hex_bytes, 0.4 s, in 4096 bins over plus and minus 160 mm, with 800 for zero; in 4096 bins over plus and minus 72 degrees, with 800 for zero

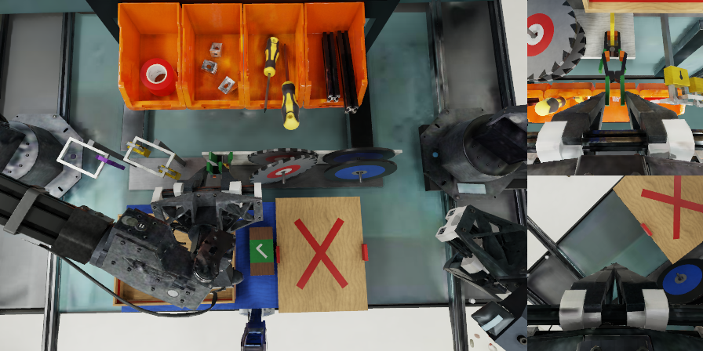R 278 443 -57, -17 97 -20, -76 0 65, 0. L -72 491 85, -3 71 70, -100 1 -5, 23. Camera 682, 2 99 16, 100 -2 0

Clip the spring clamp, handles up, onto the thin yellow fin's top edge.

800800800800800800FFF8A17F588F7FF8037F4FFF
